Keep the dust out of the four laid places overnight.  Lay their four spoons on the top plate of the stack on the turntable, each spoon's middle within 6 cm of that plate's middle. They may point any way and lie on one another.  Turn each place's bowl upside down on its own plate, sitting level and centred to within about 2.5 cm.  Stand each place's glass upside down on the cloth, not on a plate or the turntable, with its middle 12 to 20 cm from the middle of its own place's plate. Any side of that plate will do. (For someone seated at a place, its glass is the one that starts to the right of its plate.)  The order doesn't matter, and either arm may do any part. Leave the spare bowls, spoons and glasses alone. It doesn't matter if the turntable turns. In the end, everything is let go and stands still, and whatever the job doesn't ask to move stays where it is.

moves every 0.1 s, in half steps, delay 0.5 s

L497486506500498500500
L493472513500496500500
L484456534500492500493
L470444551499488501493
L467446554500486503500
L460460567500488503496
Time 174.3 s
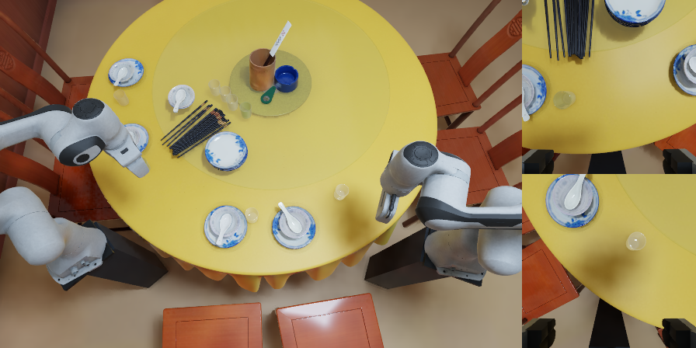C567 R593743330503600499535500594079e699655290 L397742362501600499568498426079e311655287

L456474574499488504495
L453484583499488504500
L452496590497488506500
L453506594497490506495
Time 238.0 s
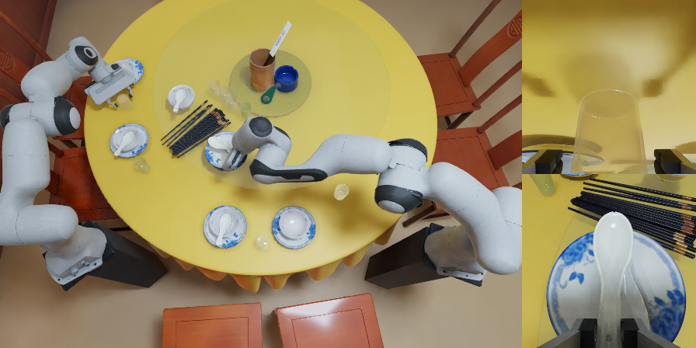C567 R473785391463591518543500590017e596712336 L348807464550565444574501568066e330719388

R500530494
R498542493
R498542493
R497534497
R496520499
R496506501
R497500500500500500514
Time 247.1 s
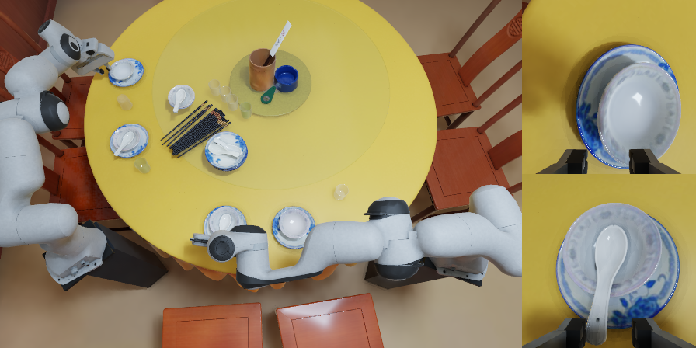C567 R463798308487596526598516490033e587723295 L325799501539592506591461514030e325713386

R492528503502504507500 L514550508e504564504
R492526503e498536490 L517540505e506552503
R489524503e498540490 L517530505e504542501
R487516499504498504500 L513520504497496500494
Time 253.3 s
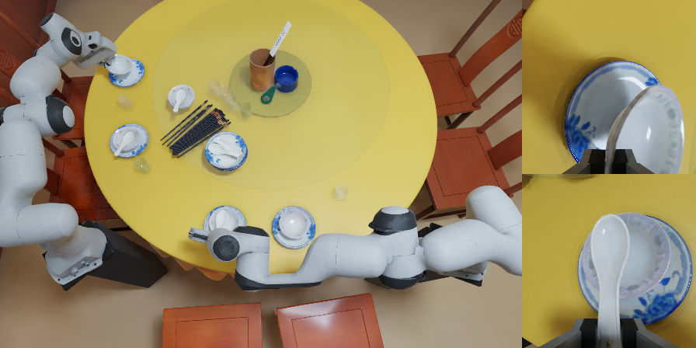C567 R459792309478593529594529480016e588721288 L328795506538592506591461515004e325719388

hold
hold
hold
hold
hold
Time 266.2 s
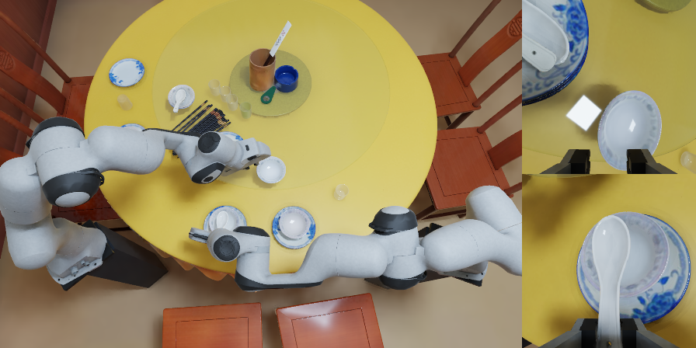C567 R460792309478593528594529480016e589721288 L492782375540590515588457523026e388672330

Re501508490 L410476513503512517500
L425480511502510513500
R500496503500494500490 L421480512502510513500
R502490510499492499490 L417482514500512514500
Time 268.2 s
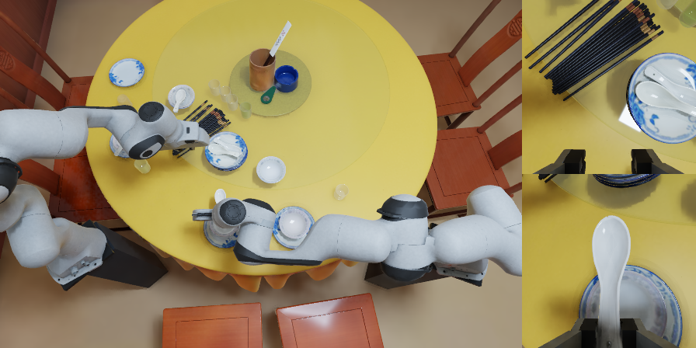C567 R463783328476595522597522509016e590710293 L431768387511599510599489503033e352651321

R517478566492466506490 L414502520492514509500
R515480554492472506490 L431500517494510506500
R514480555493472507490 L430502518493512504500
R514478558494470509490 L427504518492512506500
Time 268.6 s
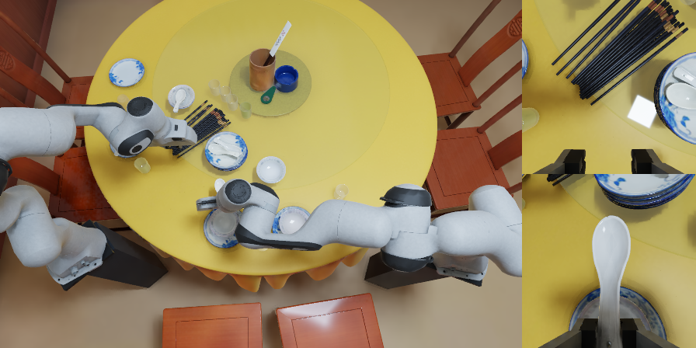C567 R466782338475595518596521521016e590706298 L420769389506600508600493500033e348650320

R514478563496468510490 L417506520490514507500
R511480552494474509490 L431504519492512506500
R512480556496472510490 L430506521492512503500
R511480561496470510490 L427508521490512504500
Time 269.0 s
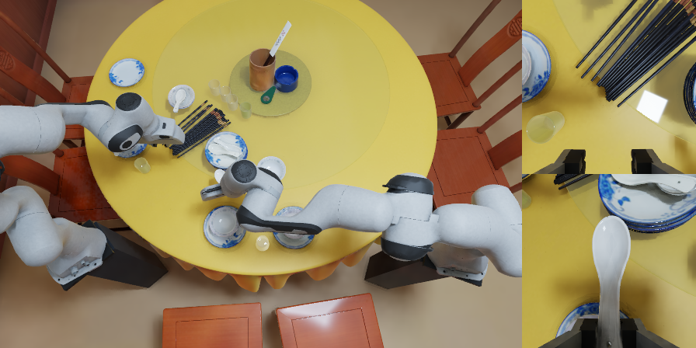C567 R468780349473595512591521536016e591703305 L407770391502600504600498495033e343650319

R512480568497468511490 L418512521489512503500
R508480555497474511490 L434510519492510503500
R505480561499474513490 L431514519490510502500
R504480562499472513490 L430518521489512503500
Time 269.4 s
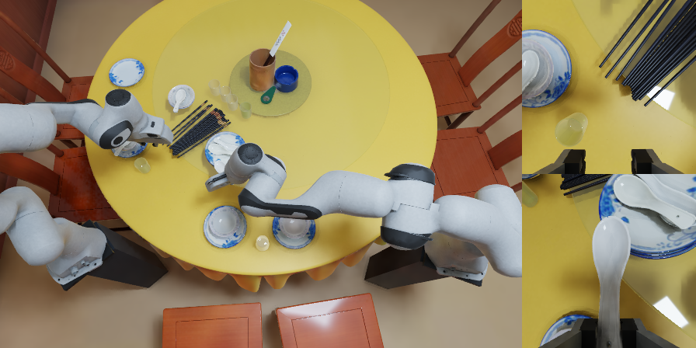C567 R471780359470595508585522548016e592702312 L395773393499600500600501491033e341649319

R502480569499468516490 L420524522486514503500
R498480559497474514490 L435522524489512503500
R495482565499474516490 L434532525489510503500
R495488568502472516490 L435542526489512503500
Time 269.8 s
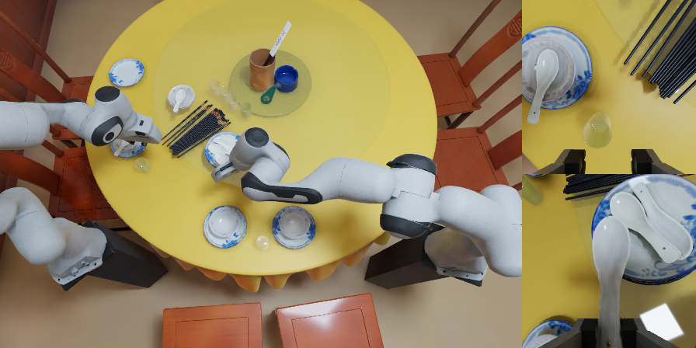C567 R474780369468595504576523560016e594702318 L384775395497600495599503486033e339649319

R494492575503468517490 L428552528486512503500
R490496562500474514490 L442544528487510502500
R488502561500476514490 L451550528489508500500
R485506553500478514490 L464550529490508499500
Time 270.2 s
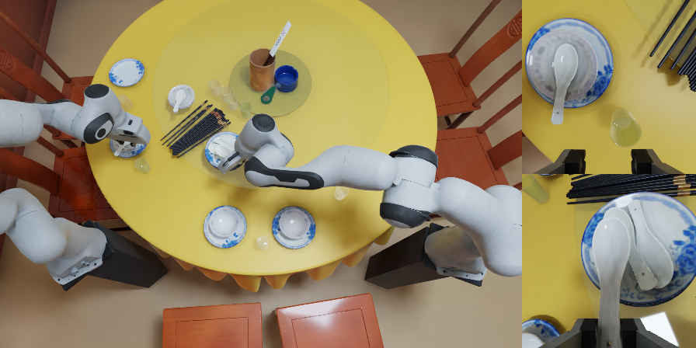C567 R476780379465594500567525570016e595702325 L373778396495599490598503482033e338650321

R482508547502478516490 L472550532491508497500
R484506543500482514490 L475548534493508499500
R482502538500484514490 L479544536496506499500
R483498531500488511490 L485534536
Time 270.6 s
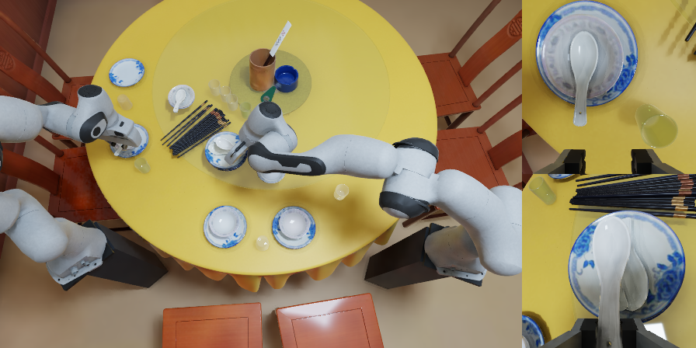C567 R479780388461592497555526579016e597704331 L362784397493599485597503477033e339650325

R482496527499490510490 L489530534499504499500
R482494521499492510490 L492526534
R483496520499492510490 L493526533499504499500
R485496521499492510490 L495528531
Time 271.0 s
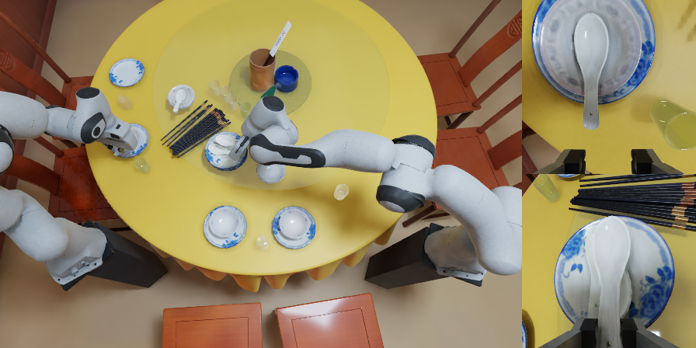C567 R479783394459591495546526585016e597708336 L357789396493598480596502473033e342652330

R485496521497494511490 L495528531499502499500
R485496521497494511490 L496526530
R486492517496496510490 L499520530
R487488516497498509490 L500516531
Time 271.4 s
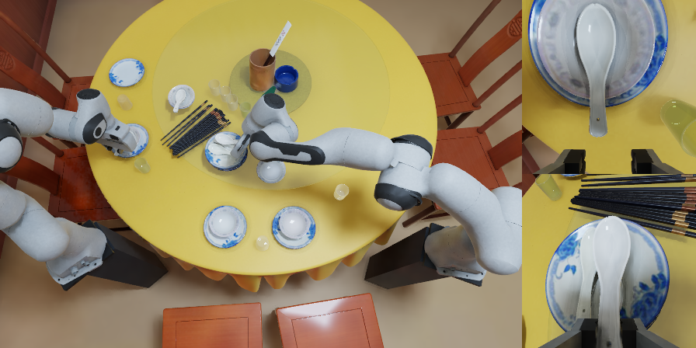C567 R479784397458590494541525588016e597711338 L355793397492597478596501471033e345653333

R487486513497498509490 L503512531e527514524
R486484512496500507490 L506510531
R487484510496500507490 L505510530
R487486510496500507490 L505510530
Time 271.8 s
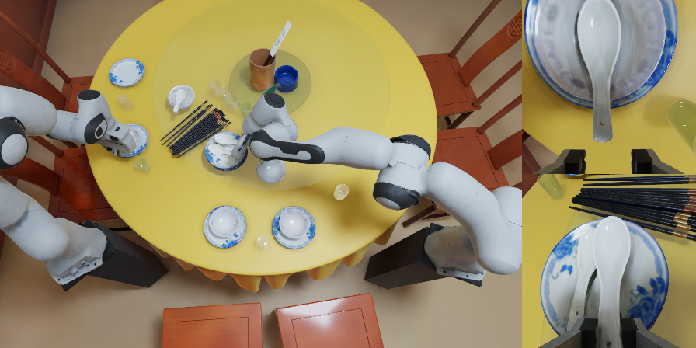C567 R479786398457590493538525589016e597713339 L354795397492597477596501471033e346654335

R490488510497500506490 L505508527
R493492510 L502508518
R496496504 L502506510
hold
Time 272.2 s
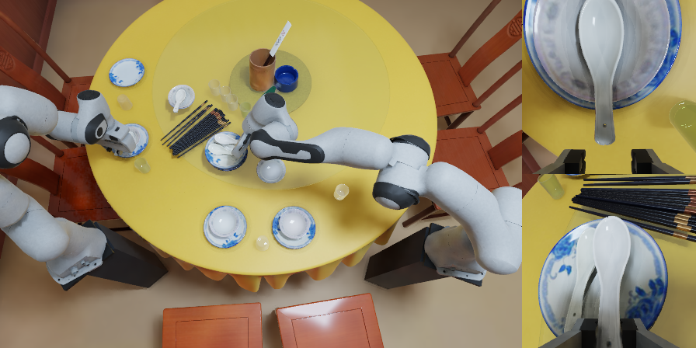C567 R479786399456590493537525589016e598714339 L353796397493597477596500471033e347655336

R497502497
R499502496 L500496497
L500494497
L501494496
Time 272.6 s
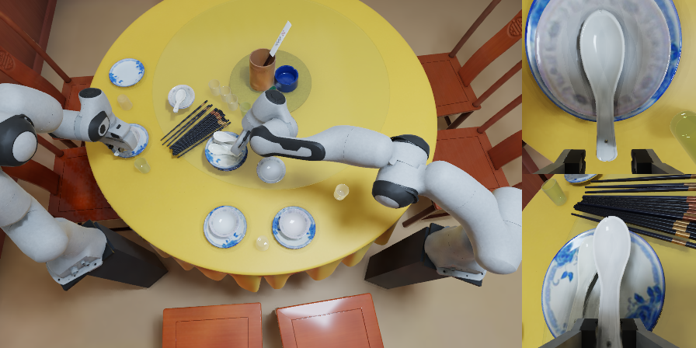C567 R478784400454589492537528589016e598715341 L354797401493597478596500471033e349656338

L501494496
L501494496
L501494496
L501494496
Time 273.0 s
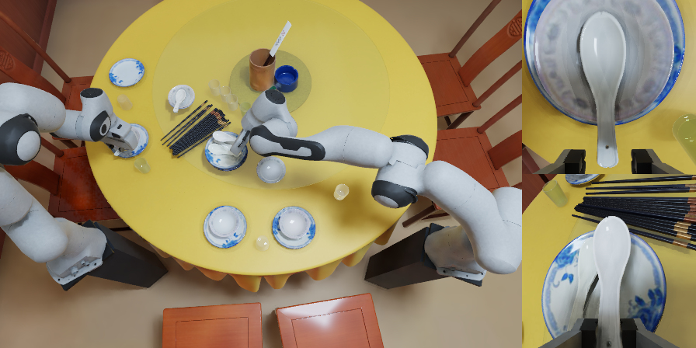C567 R477785400454588491536528589016e598717341 L354798401492597477595501470033e351657339

L501496496
L500496494
L500498494
L500500494
L499500496
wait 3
